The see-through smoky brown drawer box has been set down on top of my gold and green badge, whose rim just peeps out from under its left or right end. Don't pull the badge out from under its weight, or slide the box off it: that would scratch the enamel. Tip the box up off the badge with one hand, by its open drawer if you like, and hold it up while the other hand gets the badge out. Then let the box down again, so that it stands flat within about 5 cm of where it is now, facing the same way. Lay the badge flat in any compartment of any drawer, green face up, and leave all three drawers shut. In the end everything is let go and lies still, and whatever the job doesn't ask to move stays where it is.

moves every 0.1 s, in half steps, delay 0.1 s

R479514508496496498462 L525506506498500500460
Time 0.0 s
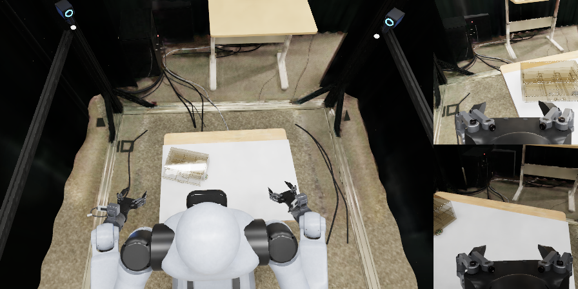C562 R571804350476558578595498531090e577758205 L405800344516557581598501480090e416753195

R455528514494494497462 L549510514498500500460
R418544527492488495473 L592514525498504498460
R392560533488482495491e570534569 L617520531494504497461e468526529
R381562536486480495500e614518597 L631518535494504497473e463538541
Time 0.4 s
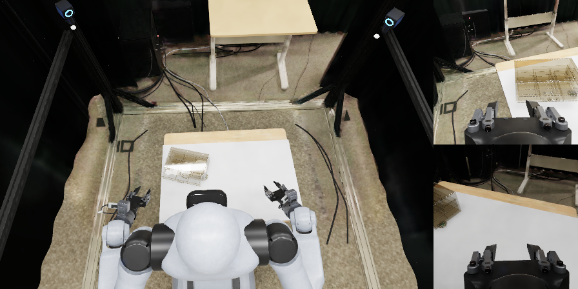C562 R561812354475564573593496536054e585761212 L416804347514560579598501481042e415756198

R384568532483482493500 L635518535496506496486
R384570530485480493500 L635518535496506494500
R388576523483478489500e626480720 L633520535496504494500
R390574527483480489500e575494731 L635528527492508501500e367538661
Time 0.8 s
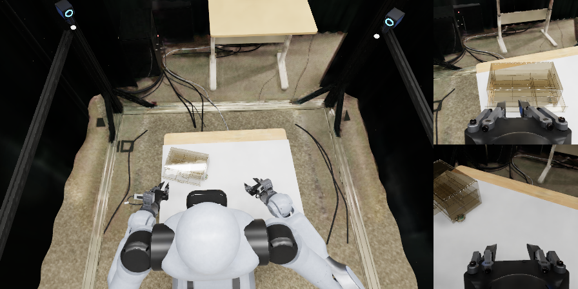C562 R537825361470572562588497547053e611761242 L440808355516562577598499481022e404765212

R392572533485480489500 L637530527492508499500e420558673
R391572537485480489500 L625536530496508498500
R393570537485480489500e464512698 L617544531496506498500
R411560535489484491500 L584558523e523548584
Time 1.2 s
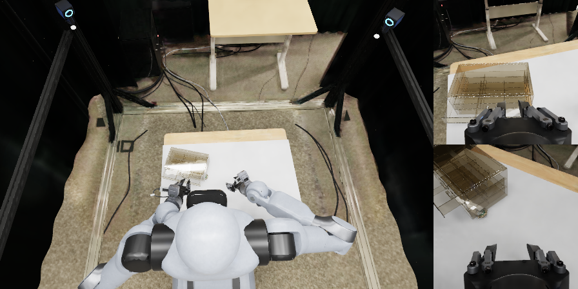C562 R511841368467582546580499560053e615763287 L468816362518566573598497479022e391777242

R427552534491486493500 L558562517
R449542520491490493500e459498590 L529556510
R467526519496494494500 L518540505e491502535
R485514509 L508520503e484496529
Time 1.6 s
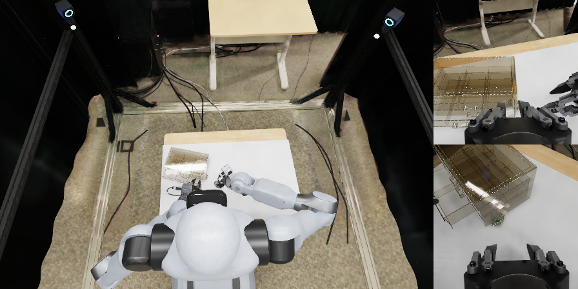C562 R500849372467585540576499565053e607764308 L475825364519566572597496478022e394783251

R496506502 L502508502
hold
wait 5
L505520508
L507538515
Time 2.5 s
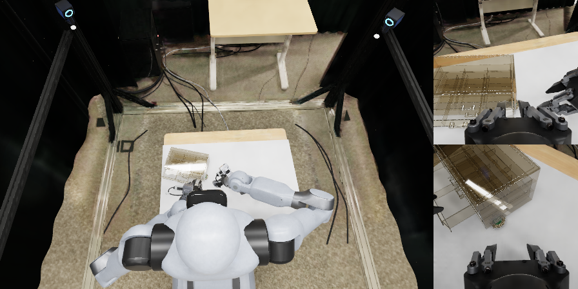C562 R499850373467586539575499566053e605765310 L476827365519566572597497477022e392782255

L505546518e493500533
L505546518e489498539
L503540516
L505534512
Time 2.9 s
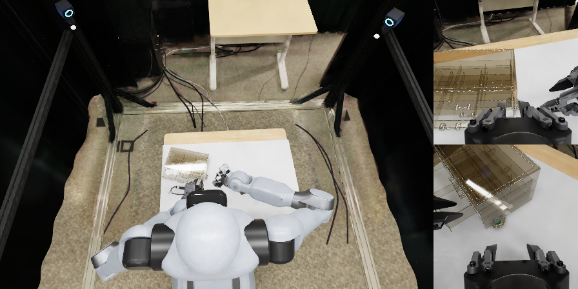C562 R499850373467586539575499566053e605765310 L477835369519566572597497478022e392783260

L503520508
L500510504e490494521
L502502502500502500478e488494519
L500500502500502502478
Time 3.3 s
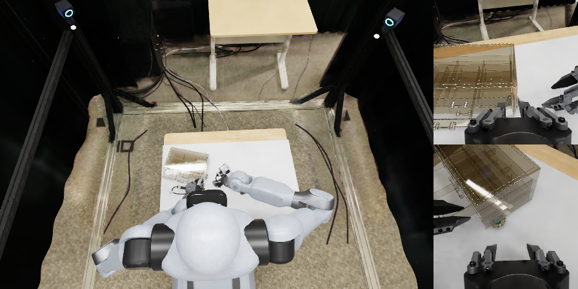C562 R499850373467586539575499566053e605765310 L478839370519567572597496477017e392783263

L502500500500500500488
hold
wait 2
L496492502500500496499
L494484502497500492499
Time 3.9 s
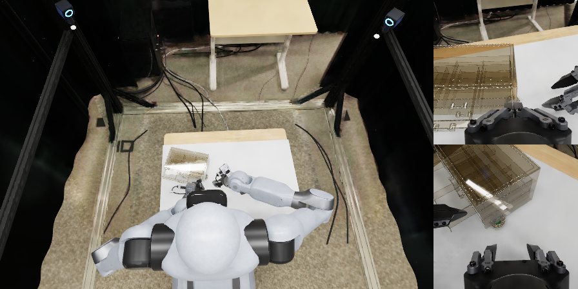C562 R499850373467586539575499566053e605765310 L478839370520567572597496477002e390782263

L484464505495500484499
L479448510494500478499e449458508
L471438512494500474498e439446509
L467432517494500472498
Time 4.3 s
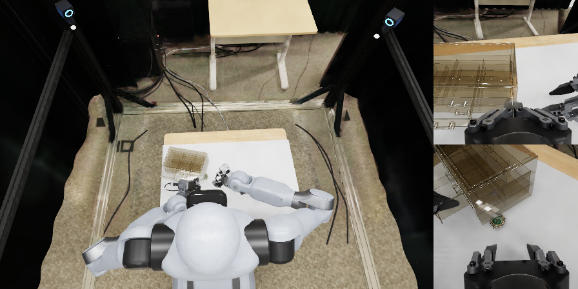C562 R499850373467586539575499566053e605765310 L475833370528567568596482478002e384776263

L463434519494500472498
L463438519494500472498
L467450517494498478498
L473460514497498484498
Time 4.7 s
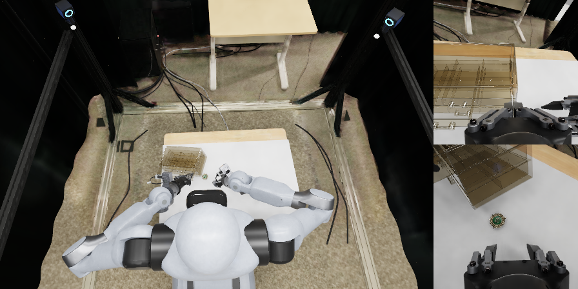C562 R499850373467586539575499566053e605765310 L468822373542565564590462480002e373765263

L485476509499500492498e478470504
L493488507e489484507
L500496502
L500496502
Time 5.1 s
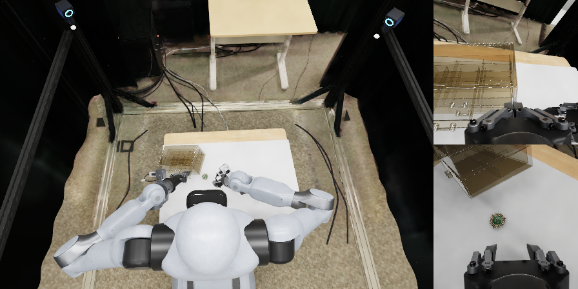C562 R499850373467586539575499566053e605765311 L465819374545564563588457480002e369760263

L500496502
L500496502
L500496502
L500496502
L500496502
L500496502
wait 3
R475510510
R447520520
R449520520
R456526524e458502548
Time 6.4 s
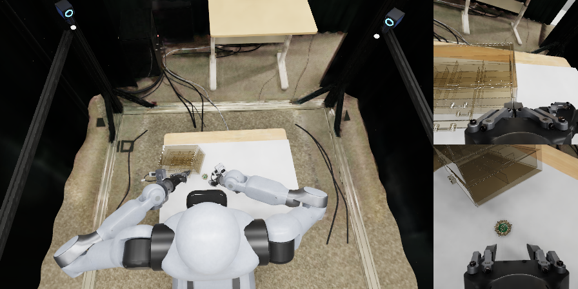C562 R491852375466586539575499566053e600768314 L465818374545563563588457480002e369760263

R450530526e450500554
R464520523
R483528513
R493538513e480490528
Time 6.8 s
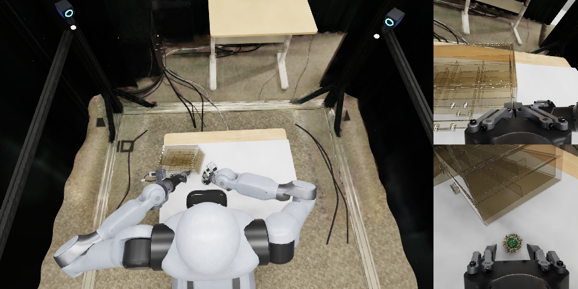C562 R483857379467586539575499566053e591769322 L465818374545563563588457480002e369760263

R495528506e487480533
R503514508
R502504504502500500469
R502502500500502500469e499492508
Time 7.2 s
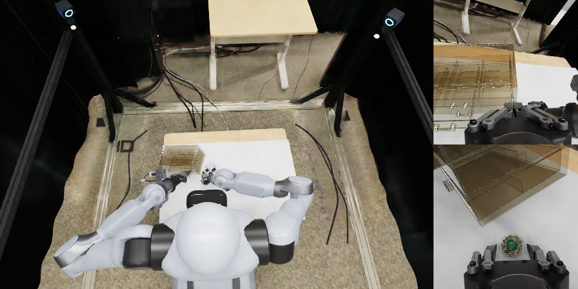C562 R482861380467586539575499566049e589767326 L465818374545563563588457480002e369760263

R502504498500500498479e499492508
R502504498500500498490
R502504498500500500490
R504504498500500500490
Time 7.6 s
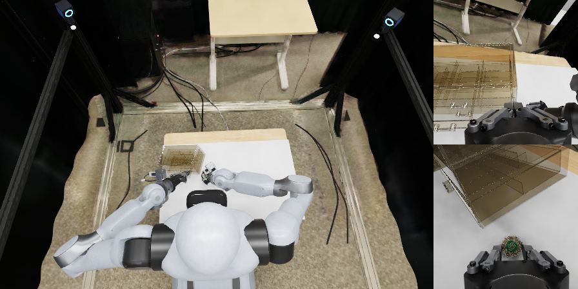C562 R481861380467586540575499566033e589766327 L465818374545563563588457480002e369760263

R509480493
R515458487
R528434478e545454504
R541422467e558440501
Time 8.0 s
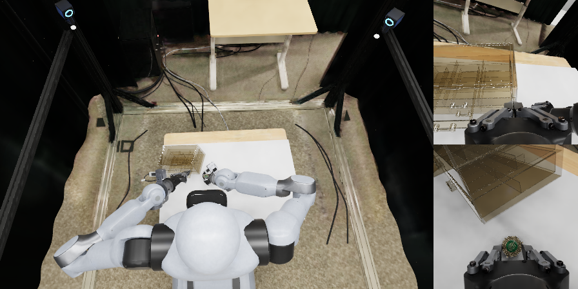C562 R484856378468586539576499565033e593763326 L465818374545563563588457480002e369760263

R553418460
R548420452
R541430461
R532442471e540442495
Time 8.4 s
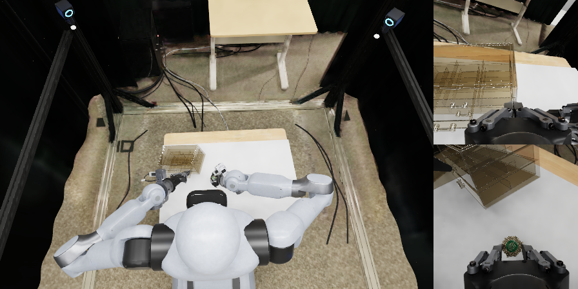C562 R495842370468586539576499565033e605752324 L465818374545563563588457480002e369760263

R515466487e519458507
R506488498
hold
hold
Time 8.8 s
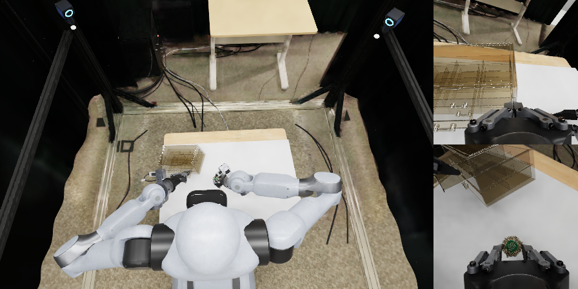C562 R498836367467586539575499566033e609746323 L465818374545563563588457480002e369760263

hold
hold
L508510497502500506499
L516520495505500512499
Re495478518 L533538487506500520499
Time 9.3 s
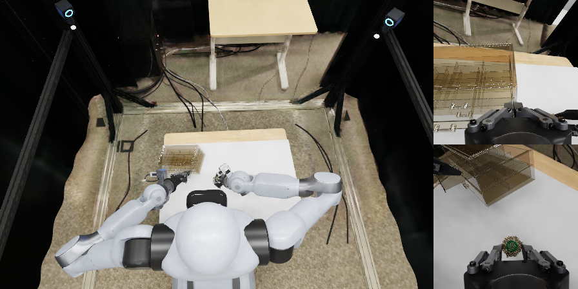C562 R498836367467586539575499566033e609746323 L466819374542564564590461480002e371762263

Re494472525 L541550485508500525499
L547558480508502525498
L541564481506502528498
R496498498 L535564483506502528498
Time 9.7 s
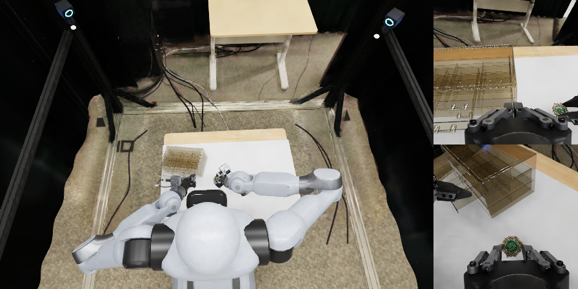C562 R498836367468586540576498565033e609742326 L473828372530566569595480478002e380772265

R496498500e492476521 L531564483506502526498
Re492472525 L521554486504500520498e530526520
L515544487501500514498e522516518
L507528483501502510499
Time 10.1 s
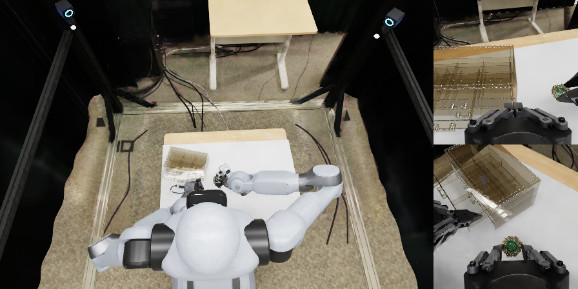C562 R498836367467586540576498566033e608739329 L478839370519566573597497477002e388780267

L502520478498500506499
Re493484515 L498514476
Re493480517 L496512474
L496512480498502502519
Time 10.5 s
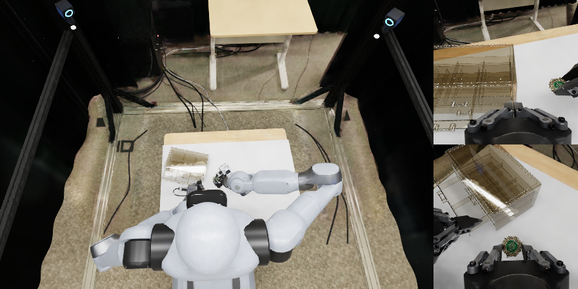C562 R498836367467586539576499565033e608737330 L478840368517566573597499478002e389781268

L499512486498502502519e492494505
L499512490498500502514
L499512490
L499512490
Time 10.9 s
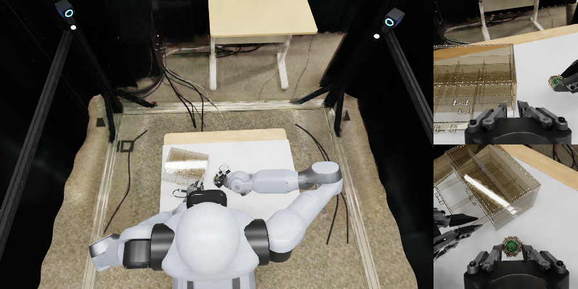C562 R498836367467586539575499566033e607736330 L478840367517565574597500478019e388780268

L499512490
L499512490
L497482482
L494454476
L470446476502506498500
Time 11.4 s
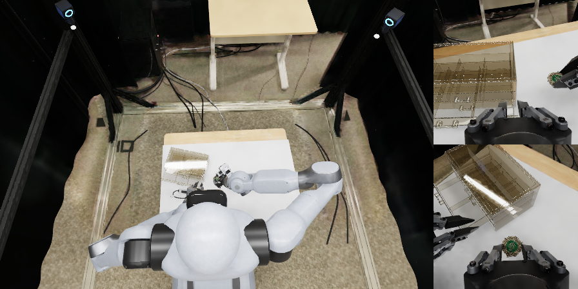C562 R498836367467586539575499566033e607736331 L477838365516567573597501478019e386778267

L444458475504510498500
R492496497498508498490e484492519 L410482475504512500500
R483490493496514496490e472498528 L400496476504514498500
R471482486494520497490 L386508477504514500500
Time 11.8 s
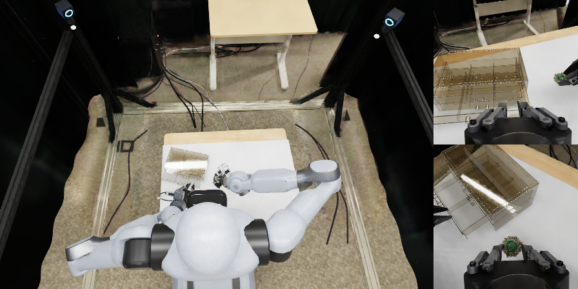C562 R497836367470587539578499562033e605736333 L465831360524564573595499470019e371762263

R462478483492528497490 L388510475504516500500
R454476480490530497490 L393530491504512504500
R454476482490530497490 L400548506502506504500e483446489
R445478490492530495490 L431546512e497484488
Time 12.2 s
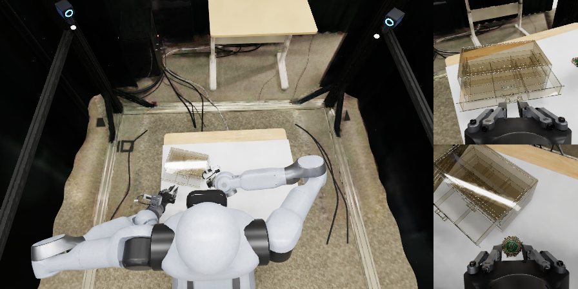C562 R489831363483591538591500542033e591742341 L443835358533560573592498460019e359737261

R433482495492530495490 L451536512
R417498513494518498490 L481518508
R408512530498508500490 L490508503
R434516529
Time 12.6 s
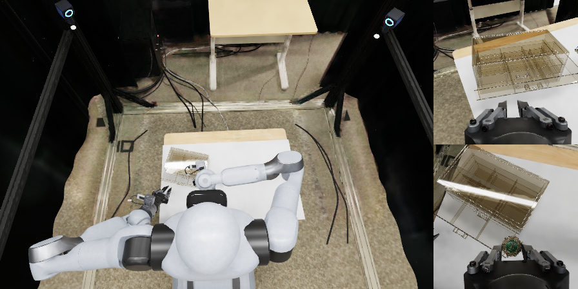C562 R473830365490593536596499529033e574747348 L437839359532561573592499460019e358736260

R458512522
R483508511e475486512
R494502502e489484511
R502498504
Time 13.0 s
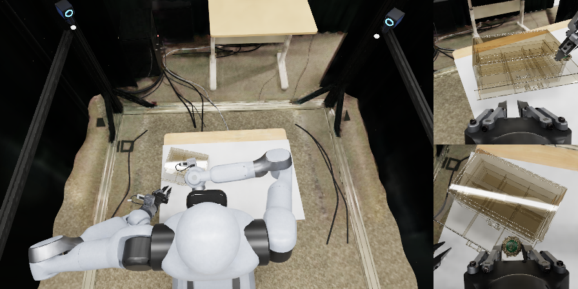C562 R467832367490593536596499528033e566748350 L436839359532561573592499460019e358736260

hold
hold
R500518502
R498536504
R500546504
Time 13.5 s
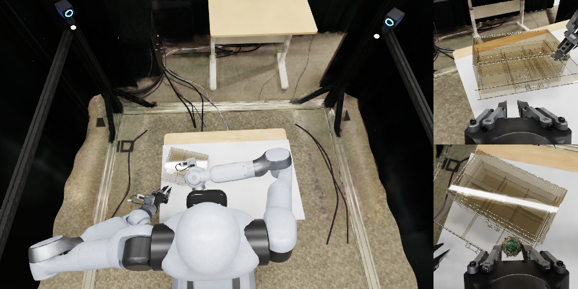C562 R467833368490593536596499528033e565747351 L436839359532561573592499460019e358736260

R500544504
R500536504e490506499
R500532502
R500520502
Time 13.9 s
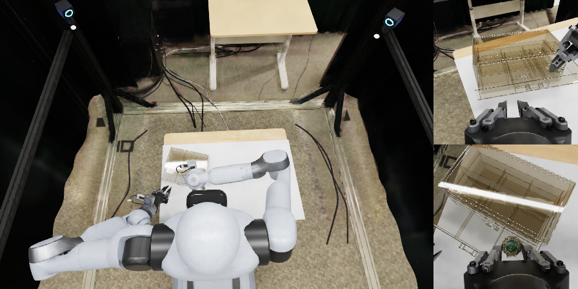C562 R467841368490593536596499528033e564750350 L436839359532561573592499460019e358736260

R500510502
R500504498500498500514
R500502498500498500509
R502502498500500498506
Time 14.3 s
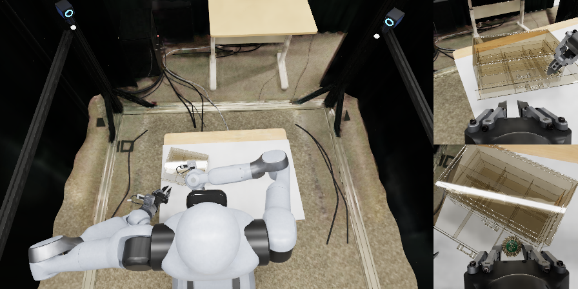C562 R467843369490593536596499528038e563750350 L436839359532561573592499460019e358736260

hold
hold
hold
R502484498
R502466496
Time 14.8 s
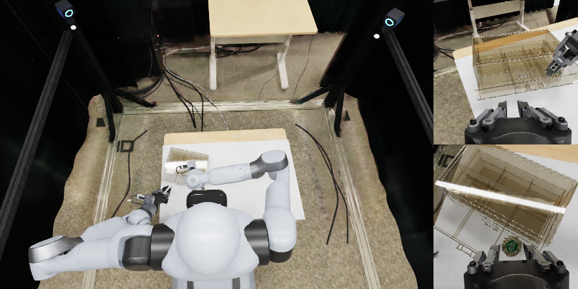C562 R467843368492593536596498528041e563749350 L436839359532561573592499460019e358736260

R500444498
R502436498
R498458500
R496484500
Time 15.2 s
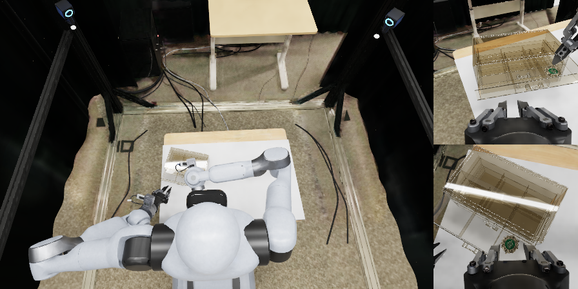C562 R467834368492593536596498528041e564746351 L436839359532561573592499460019e359736260

hold
hold
R511488489 L503498516
R520476480 L507498532
R538460469500498502540 L507496542
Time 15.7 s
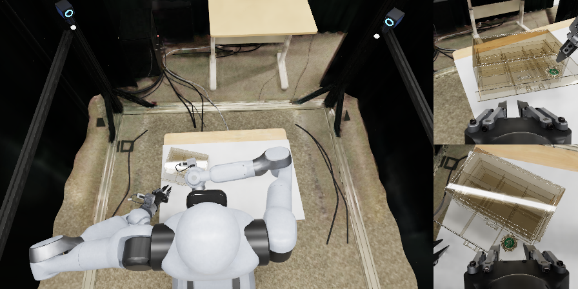C562 R470831366492593536596498528041e568744351 L437839362532561572592500460019e359738261

R551450460500498502540e552452502 L507498542
R577454464500500502537e574444494 L510498549
R598462470502498500519 L512498553
R586478475500500500508 L513496557
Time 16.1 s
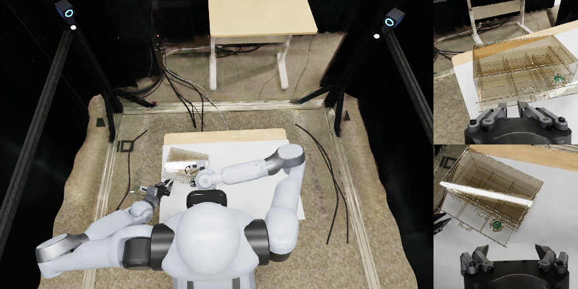C562 R482823360491593536596498528085e578737350 L439839370532561572592500460019e361744262

R558482479 L511498557
R529490490e528466494 L510498547e519540508
R508496497e501466508 L507500536e516532505
L504500520
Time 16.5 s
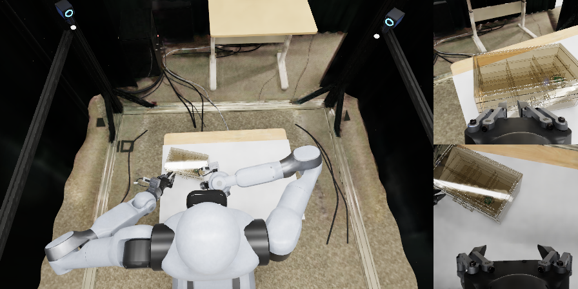C562 R493820357491593536596499528089e590732346 L441839380532561572592500460019e364751265

L501500512
L500500502
Re491474511 L500498496
Re489468513 L496492476
